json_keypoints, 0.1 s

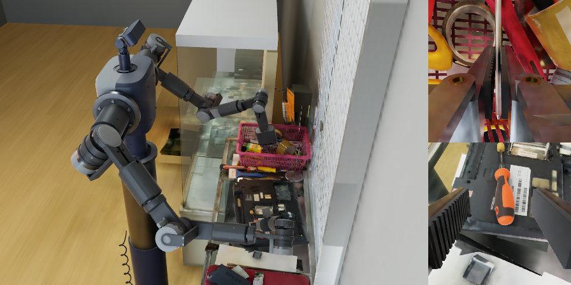R 552 -308 131, -16 69 -71, 96 27 4, 51. L 597 256 44, 24 25 -94, 97 3 25, 4. Camera 493 -1498 1308, -8 82 -56, 99 10 0
{"right": {"points": [571.6, -390.8, 216.2, 517.8, -318.1, 129.7, 586.1, -298.7, 132.8]}, "left": {"points": [568.4, 226.3, 157.2, 608.5, 256.3, 47.4, 584.8, 255.5, 41.3]}}

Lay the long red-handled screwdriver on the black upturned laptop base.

{"right": {"points": [571.6, -390.8, 216.3, 517.2, -318.3, 129.8, 586.7, -298.4, 132.9]}, "left": {"points": [568.1, 226.1, 157.2, 606.2, 256.1, 47.0, 586.9, 255.5, 42.0]}}
